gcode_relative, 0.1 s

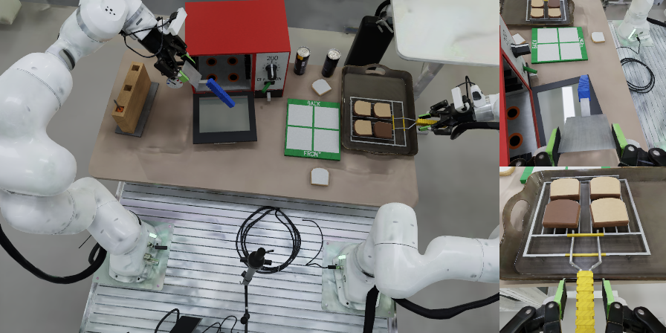R 524 -611 42, 0 78 -62, 100 0 -1, 46. L 440 232 320, -17 -63 -75, -98 6 17, 63. Camera -209 -9 1170, 39 3 -92, 11 -99 2

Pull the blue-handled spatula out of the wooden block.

T1 G91 G1 X0.0 Y0.0 Z0.0 A0.0 B0.0 C0.0 S45.7
T2 G91 G1 X0.8 Y-14.1 Z-3.9 A-2.3 B-0.1 C-0.4 S22.5
